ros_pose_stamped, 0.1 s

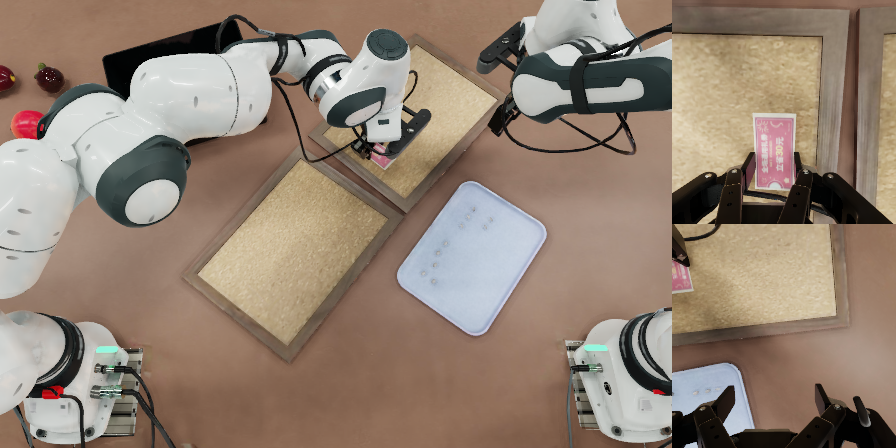R 454 -333 141, 0 0 -100, 67 -74 0, 89. L 462 -59 16, 0 1 -100, -75 66 1, 46. Camera -91 12 1038, 34 1 -94, 0 -100 -1
right_pose: {position: {x: 0.4541, y: -0.3329, z: 0.1410}, orientation: {x: 0.933, y: 0.360, z: 0.000, w: 0.001}}
right_gripper: {position: 0.0894}
left_pose: {position: {x: 0.4622, y: -0.0590, z: 0.0160}, orientation: {x: 0.413, y: -0.911, z: -0.005, w: 0.000}}
left_gripper: {position: 0.0462}

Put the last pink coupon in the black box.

right_pose: {position: {x: 0.4542, y: -0.3328, z: 0.1412}, orientation: {x: 0.933, y: 0.360, z: 0.001, w: 0.001}}
right_gripper: {position: 0.0896}
left_pose: {position: {x: 0.4614, y: -0.0597, z: 0.0201}, orientation: {x: 0.412, y: -0.911, z: -0.002, w: 0.002}}
left_gripper: {position: 0.0062}
